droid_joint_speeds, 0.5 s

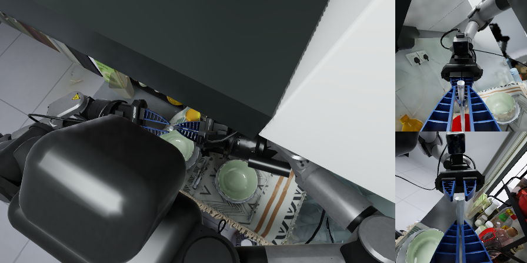R joints 96 -140 -86 -121 -3 -36 -52, 251 19 307, -19 94 -28, 85 30 43, 3. L joints 19 49 -6 -136 -39 -45 34, 224 48 337, 23 -96 18, -85 -29 -44, 19. Camera 89 -132 963, 26 15 -96, 50 -87 0

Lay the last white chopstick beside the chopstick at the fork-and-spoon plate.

[0.00, 0.00, 0.00, 0.00, 0.00, 0.00, 0.00, 1.00, 0.03, 0.00, 0.04, 0.02, 0.03, -0.04, 0.02, 0.80]
